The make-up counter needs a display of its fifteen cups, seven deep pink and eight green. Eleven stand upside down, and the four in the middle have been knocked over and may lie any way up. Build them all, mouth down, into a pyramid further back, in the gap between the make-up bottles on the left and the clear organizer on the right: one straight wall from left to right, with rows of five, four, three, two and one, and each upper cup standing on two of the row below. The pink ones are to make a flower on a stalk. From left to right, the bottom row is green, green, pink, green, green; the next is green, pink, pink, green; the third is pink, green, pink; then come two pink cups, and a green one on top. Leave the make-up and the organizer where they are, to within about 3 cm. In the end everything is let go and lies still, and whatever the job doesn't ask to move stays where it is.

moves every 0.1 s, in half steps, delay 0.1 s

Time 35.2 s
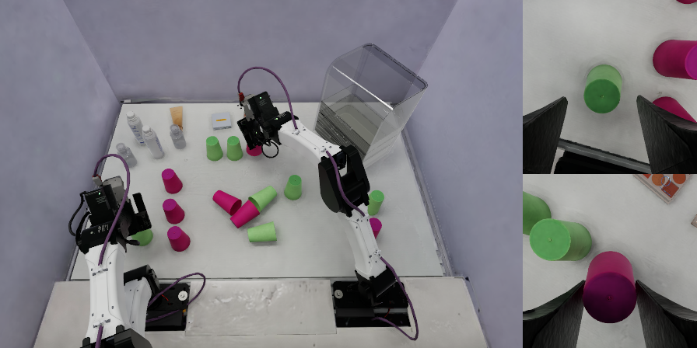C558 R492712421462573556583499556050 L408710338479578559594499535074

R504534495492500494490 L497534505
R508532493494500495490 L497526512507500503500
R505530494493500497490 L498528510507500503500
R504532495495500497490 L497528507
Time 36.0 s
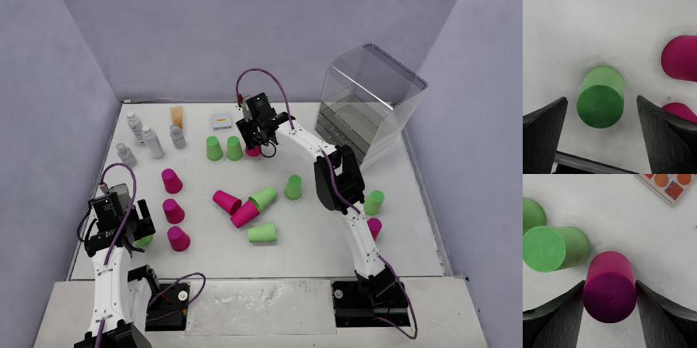C558 R492715421463575555583499556050 L408718338479578559594499535074

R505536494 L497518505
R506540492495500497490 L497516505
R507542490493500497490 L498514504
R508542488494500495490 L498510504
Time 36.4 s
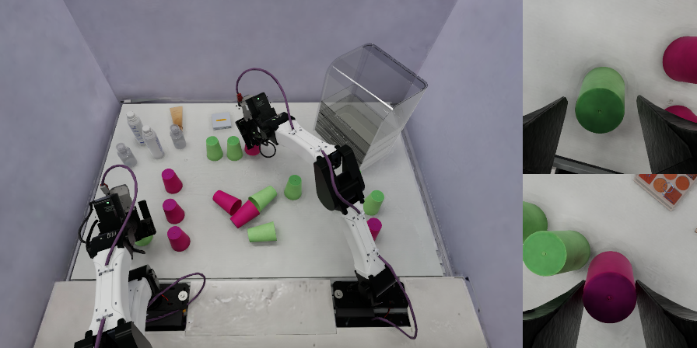C558 R491715422463574556583499556050 L407719338478577560594499535074

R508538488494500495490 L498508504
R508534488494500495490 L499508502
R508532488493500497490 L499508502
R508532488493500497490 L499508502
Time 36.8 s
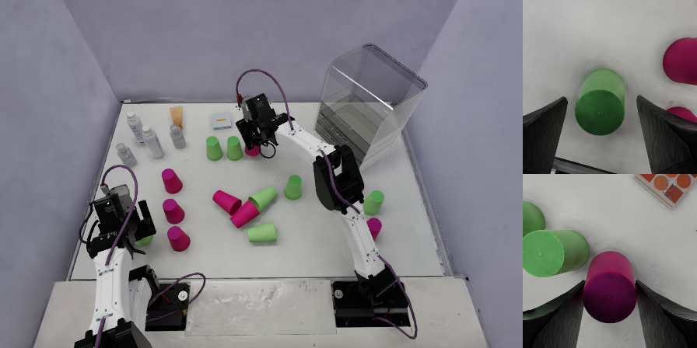C558 R492716422463574556583499556050 L407720339478577560594499535074

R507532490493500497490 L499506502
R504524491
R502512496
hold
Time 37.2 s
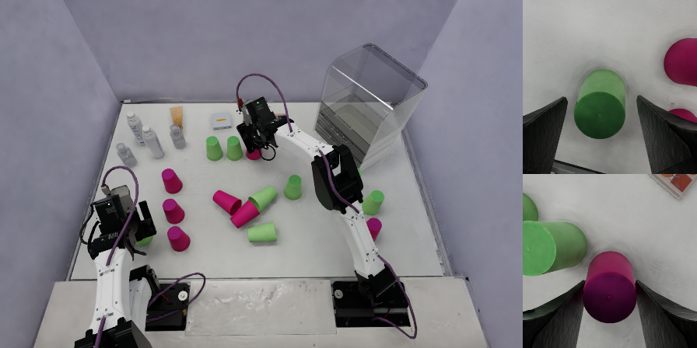C558 R493721421465577554583499556050 L407720339478576561594499535074

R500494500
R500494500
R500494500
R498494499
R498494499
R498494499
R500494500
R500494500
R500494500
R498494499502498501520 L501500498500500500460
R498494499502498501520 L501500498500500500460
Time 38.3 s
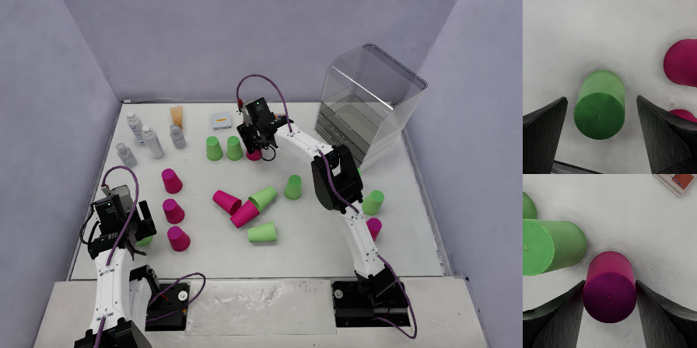C558 R493721421465577554583499556050 L407720339478576561594499535064

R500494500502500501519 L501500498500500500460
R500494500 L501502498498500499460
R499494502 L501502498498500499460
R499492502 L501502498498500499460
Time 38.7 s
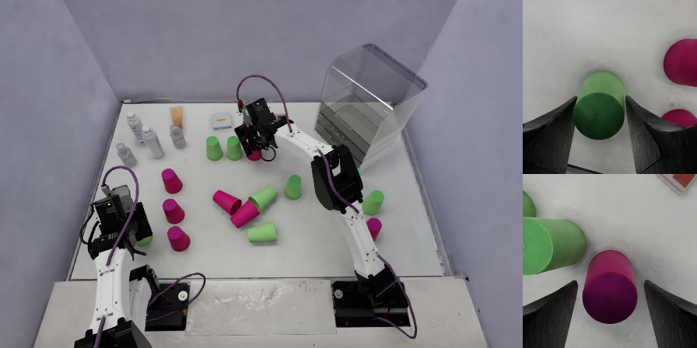C558 R493722420465577553583499556069 L407720339478576561594499535049

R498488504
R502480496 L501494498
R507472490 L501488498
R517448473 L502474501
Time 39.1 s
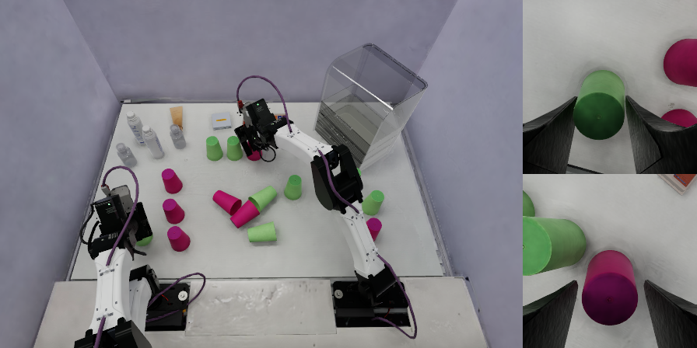C558 R493722420465577553583499556069 L407720339478576561594499535049

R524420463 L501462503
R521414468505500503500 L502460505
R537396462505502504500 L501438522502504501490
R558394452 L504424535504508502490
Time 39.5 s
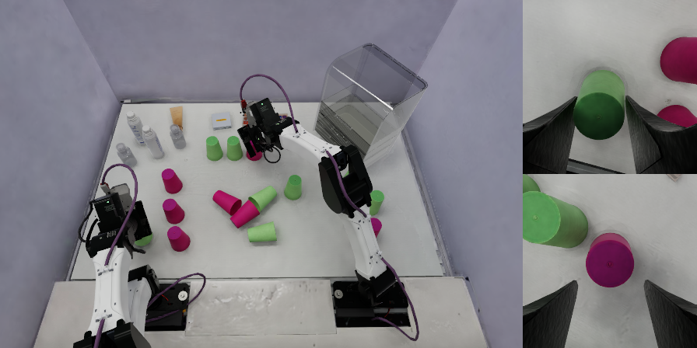C558 R496714416464576554583499556069 L408717339479577560594499534049

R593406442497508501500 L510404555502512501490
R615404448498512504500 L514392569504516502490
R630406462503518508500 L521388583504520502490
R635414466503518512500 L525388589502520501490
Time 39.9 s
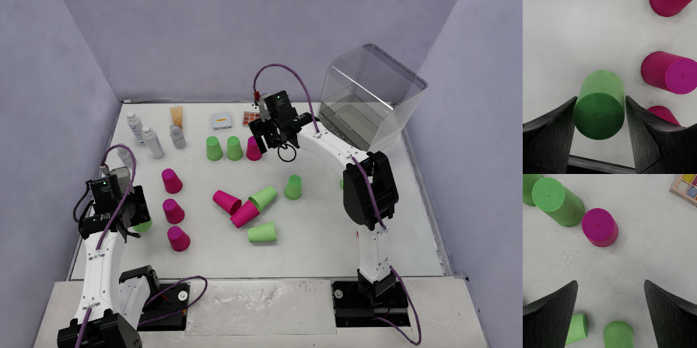C558 R508699409465573558585500553069 L410706347484577562596499526049

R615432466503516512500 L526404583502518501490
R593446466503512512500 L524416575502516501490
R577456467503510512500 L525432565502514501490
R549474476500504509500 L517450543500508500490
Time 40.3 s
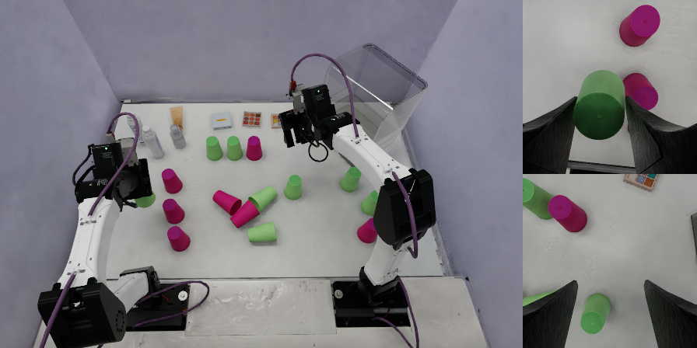C558 R528685404467568565590503543069 L415692362492577563599499515049

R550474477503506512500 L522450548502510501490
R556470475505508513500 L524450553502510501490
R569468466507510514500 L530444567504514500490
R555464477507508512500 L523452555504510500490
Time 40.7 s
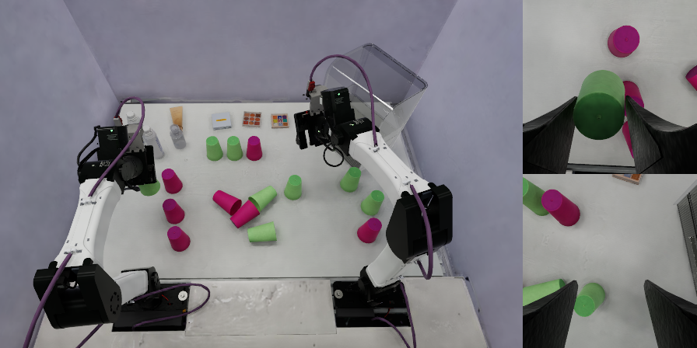C558 R536682400466566567592506539069 L418688369495578563600499509049

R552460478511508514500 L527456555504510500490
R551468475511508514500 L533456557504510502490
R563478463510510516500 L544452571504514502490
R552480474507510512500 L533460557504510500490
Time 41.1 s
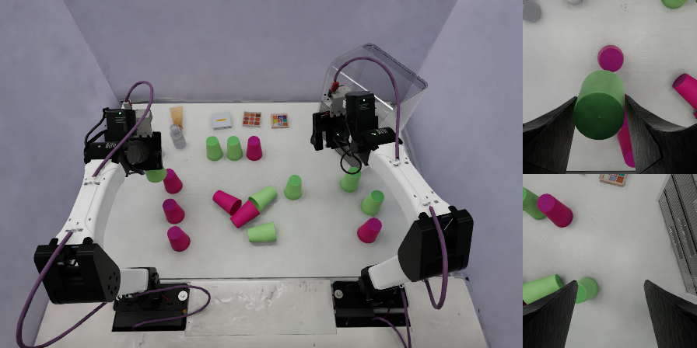C558 R546677395467560573593510534069 L423684377499578563600499502049

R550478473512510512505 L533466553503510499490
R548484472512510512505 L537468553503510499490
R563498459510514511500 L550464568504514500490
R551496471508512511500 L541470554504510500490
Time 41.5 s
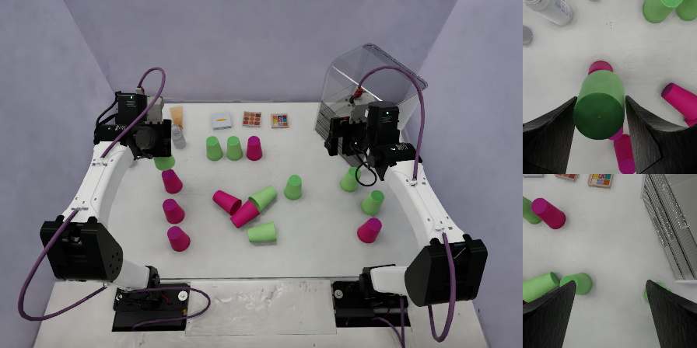C558 R556674389470555578595513528073 L429681386504578563600499495049

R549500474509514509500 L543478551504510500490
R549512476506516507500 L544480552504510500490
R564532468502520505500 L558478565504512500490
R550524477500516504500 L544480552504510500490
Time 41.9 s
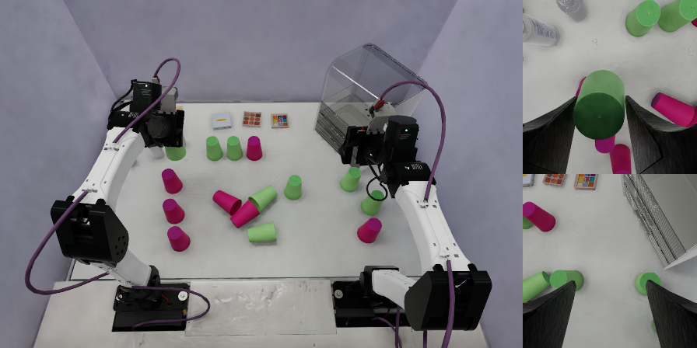C558 R566674383476550583597515519073 L437680394508578562599499488049

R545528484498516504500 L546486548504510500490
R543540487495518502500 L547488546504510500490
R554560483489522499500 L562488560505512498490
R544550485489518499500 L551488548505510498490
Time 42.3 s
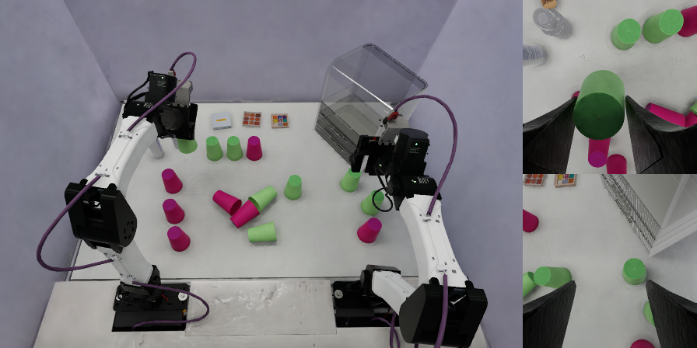C558 R573679379484551585598516510073 L445681402512578562598499482049

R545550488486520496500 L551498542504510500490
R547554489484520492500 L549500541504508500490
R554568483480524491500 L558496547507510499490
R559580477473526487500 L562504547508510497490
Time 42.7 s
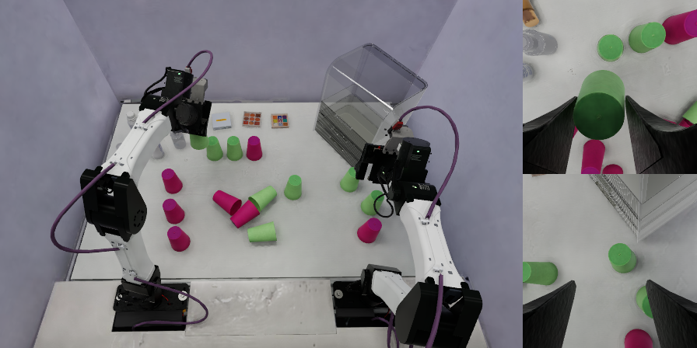C558 R579686376491556583599515501073 L454685407515579560597499476049

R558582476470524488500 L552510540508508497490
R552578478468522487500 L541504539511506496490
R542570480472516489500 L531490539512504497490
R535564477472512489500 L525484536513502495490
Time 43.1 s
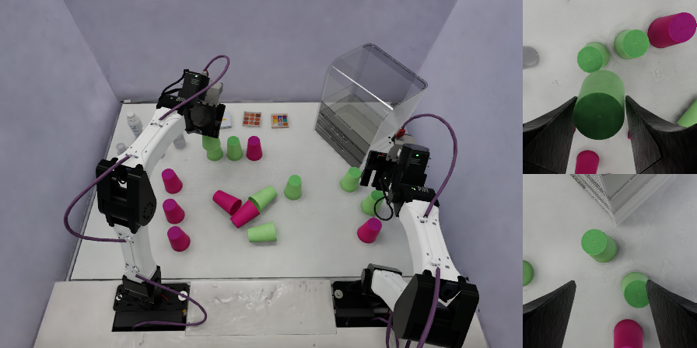C558 R586695374502563578599511489073 L461691410518580557596499471049

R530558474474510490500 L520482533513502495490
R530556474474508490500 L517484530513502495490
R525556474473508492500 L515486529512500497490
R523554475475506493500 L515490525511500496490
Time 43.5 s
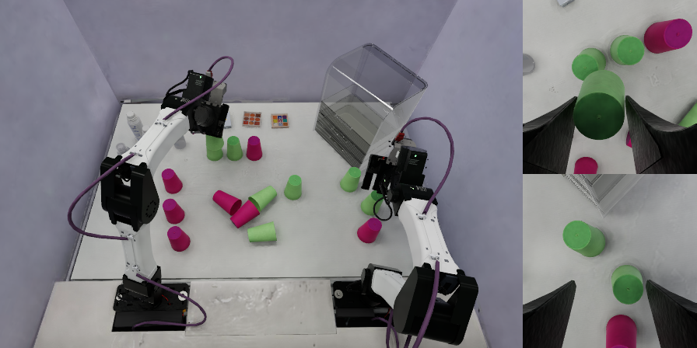C558 R588699372507567574599507484073 L463692411519579558595499469049

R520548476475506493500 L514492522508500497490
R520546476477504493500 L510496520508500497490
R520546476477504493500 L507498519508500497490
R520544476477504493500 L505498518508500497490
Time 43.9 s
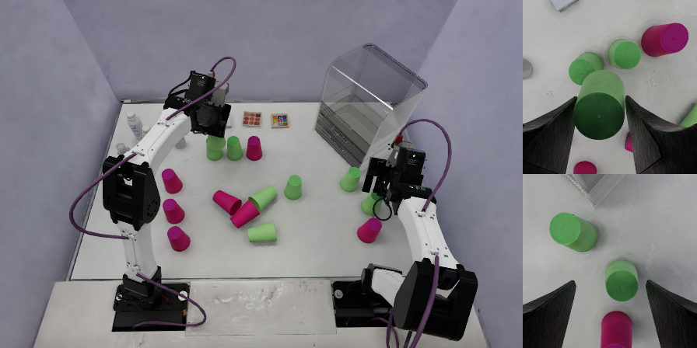C558 R590702371510571570598504482073 L465692412520579558595499469049

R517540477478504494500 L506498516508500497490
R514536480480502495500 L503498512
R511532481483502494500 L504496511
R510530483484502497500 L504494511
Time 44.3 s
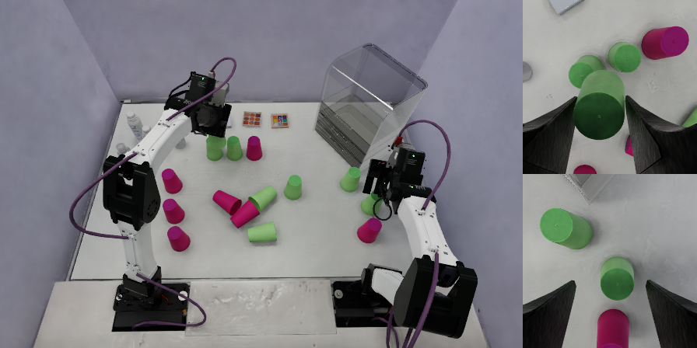C558 R591704370511572568598503481073 L465693413520578559595499469049

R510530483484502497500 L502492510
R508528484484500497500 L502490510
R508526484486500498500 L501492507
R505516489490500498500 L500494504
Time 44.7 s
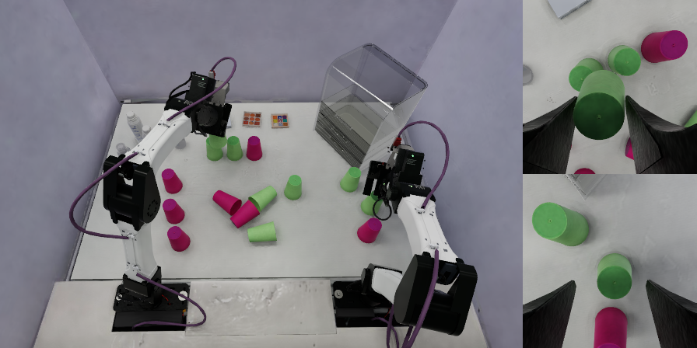C558 R592706369512575565598501481073 L465693414521577561595499468049

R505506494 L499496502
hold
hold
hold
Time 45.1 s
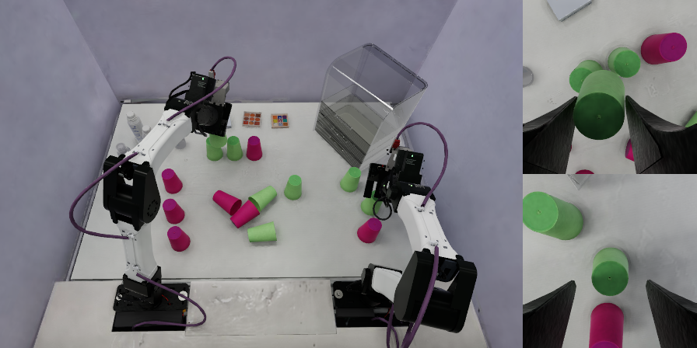C558 R592708368513577563598499481073 L466693414521576561595499468049

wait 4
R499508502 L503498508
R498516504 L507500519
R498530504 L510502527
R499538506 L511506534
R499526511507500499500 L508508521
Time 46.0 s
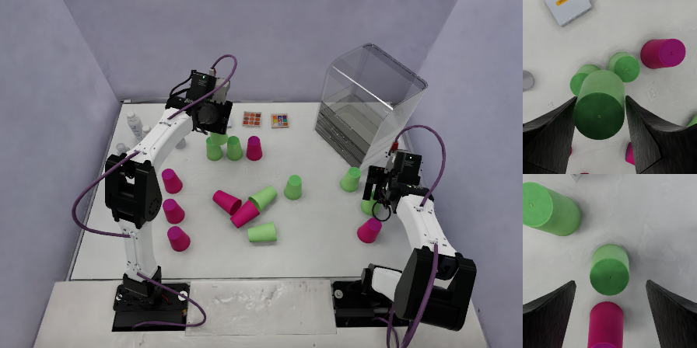C558 R592711366513579560598499481073 L466692417521576562595499468049

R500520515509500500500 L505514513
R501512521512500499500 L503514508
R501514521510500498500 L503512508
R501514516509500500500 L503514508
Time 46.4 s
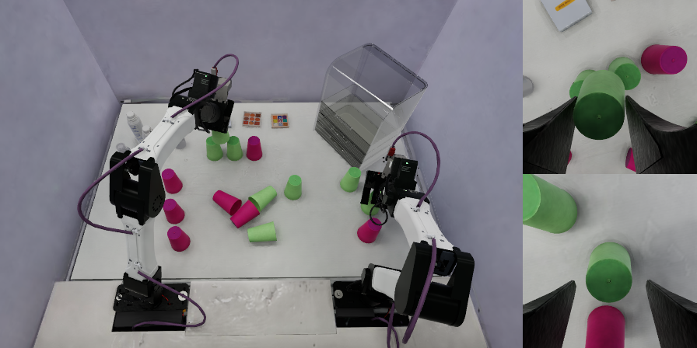C558 R592716366512579560598499481073 L467694419521576562595499468049

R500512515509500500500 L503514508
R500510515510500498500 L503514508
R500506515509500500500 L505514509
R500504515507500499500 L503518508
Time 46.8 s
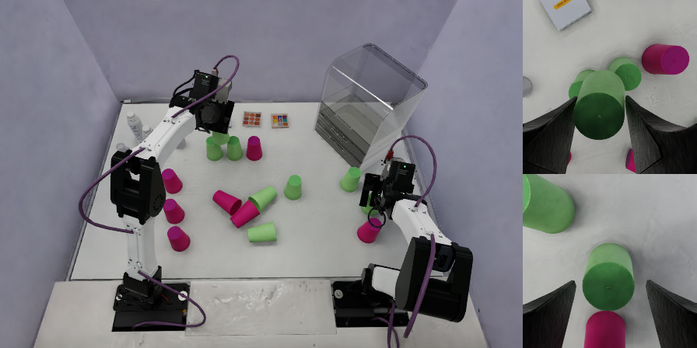C558 R592720366513579560598499481073 L467695419521576561595499468049

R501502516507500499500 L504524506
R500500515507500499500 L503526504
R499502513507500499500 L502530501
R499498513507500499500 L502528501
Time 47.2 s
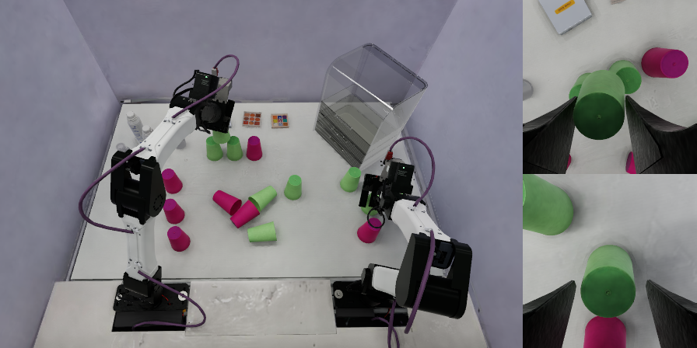C558 R592721366513579561598499481073 L467695420521575562595499468049

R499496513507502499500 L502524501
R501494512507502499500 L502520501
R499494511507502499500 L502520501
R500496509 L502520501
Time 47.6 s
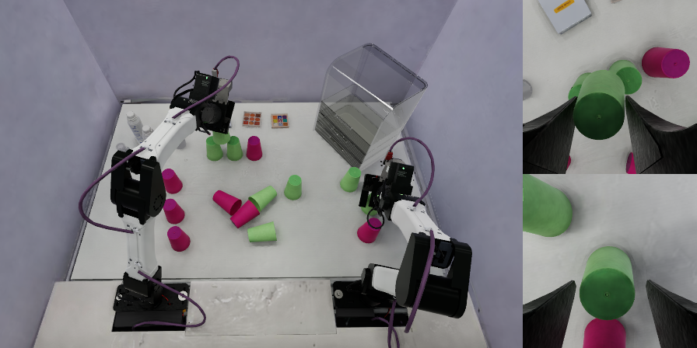C558 R593721367513578561598499481073 L467696420521575562595499468049

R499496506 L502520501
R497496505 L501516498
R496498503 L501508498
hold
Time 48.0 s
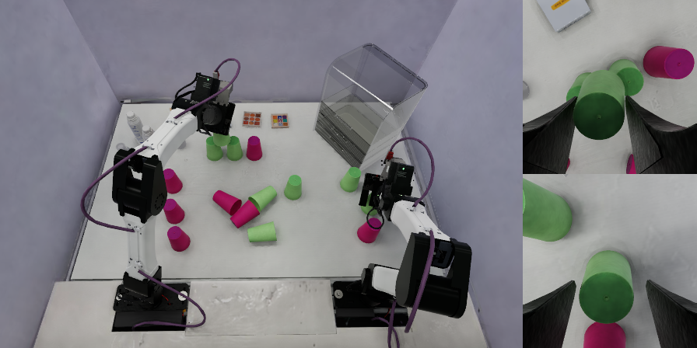C558 R593721368514576563598499480073 L467699420521577561595499468049

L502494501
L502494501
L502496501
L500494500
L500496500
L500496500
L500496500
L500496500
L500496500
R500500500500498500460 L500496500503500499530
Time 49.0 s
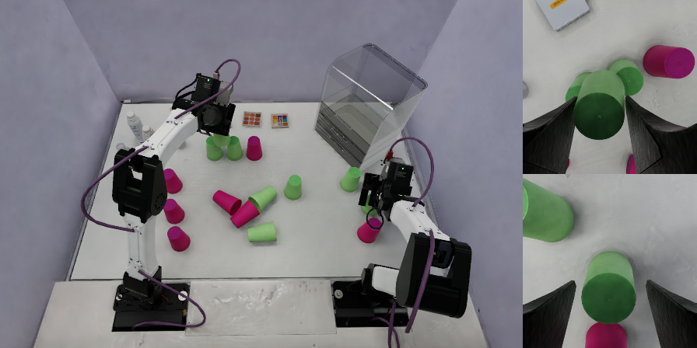C558 R593721368514576563598499480073 L467699420521577561595499468049

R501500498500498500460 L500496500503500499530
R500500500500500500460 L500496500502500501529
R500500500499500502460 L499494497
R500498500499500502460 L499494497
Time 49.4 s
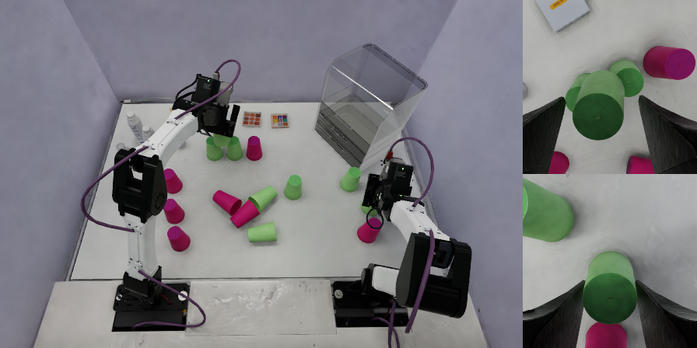C558 R593721368514576563598499480050 L468699420521576561595499468078

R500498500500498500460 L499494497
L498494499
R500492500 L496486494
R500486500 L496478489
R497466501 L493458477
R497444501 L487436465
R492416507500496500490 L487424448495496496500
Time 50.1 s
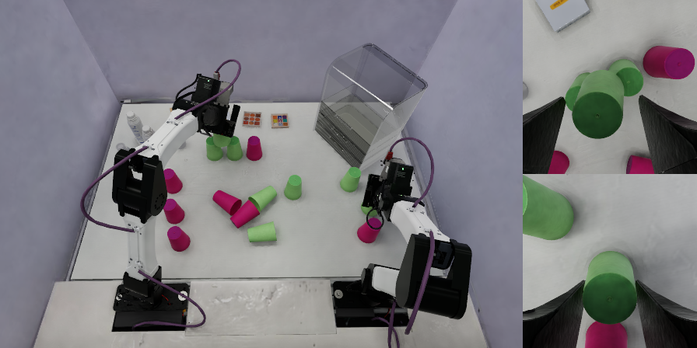C558 R592720367514577562598499480050 L467698419521576561595500468078

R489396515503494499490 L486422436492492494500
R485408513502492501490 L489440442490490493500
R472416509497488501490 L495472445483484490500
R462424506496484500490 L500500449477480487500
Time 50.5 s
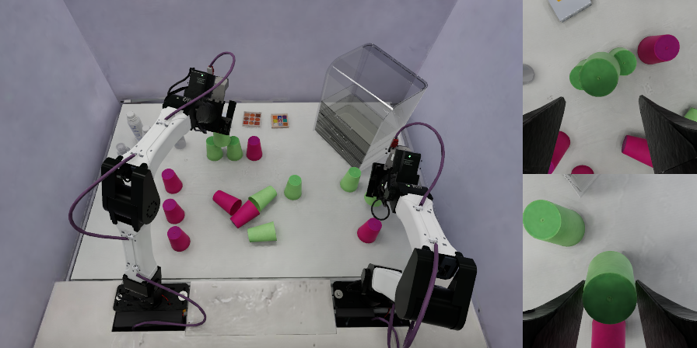C558 R592707370513575565598499481050 L466688413521576561596498470078

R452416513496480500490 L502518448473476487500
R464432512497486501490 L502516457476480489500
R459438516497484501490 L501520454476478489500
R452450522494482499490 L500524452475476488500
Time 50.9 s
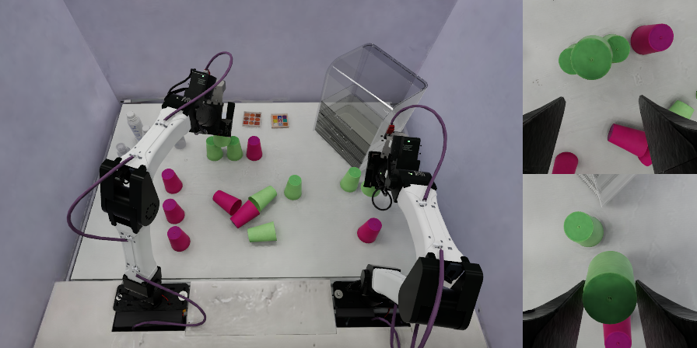C558 R586696372508575566599499489050 L467689408520580557597490479078

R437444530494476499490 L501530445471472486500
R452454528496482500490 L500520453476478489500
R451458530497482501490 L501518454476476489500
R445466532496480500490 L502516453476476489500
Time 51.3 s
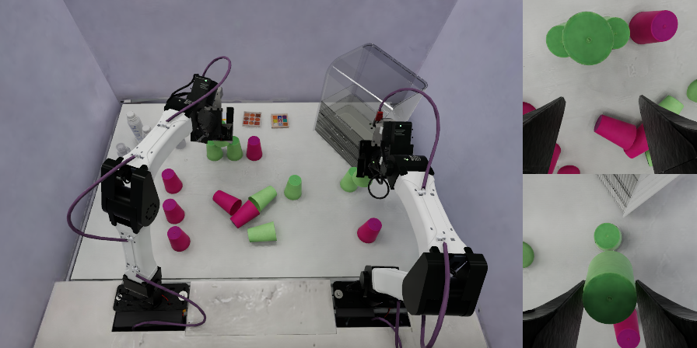C558 R578689377502575566600499499050 L467694404518584550598484491078

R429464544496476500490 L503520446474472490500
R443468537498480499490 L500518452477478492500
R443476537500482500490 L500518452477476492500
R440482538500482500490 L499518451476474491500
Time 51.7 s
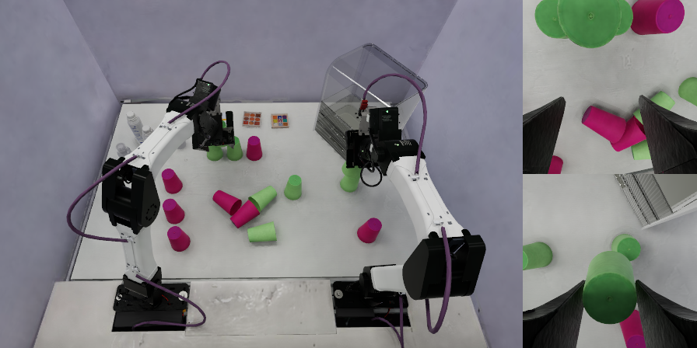C558 R569685382495576564600499509050 L468697400517588545598480502078

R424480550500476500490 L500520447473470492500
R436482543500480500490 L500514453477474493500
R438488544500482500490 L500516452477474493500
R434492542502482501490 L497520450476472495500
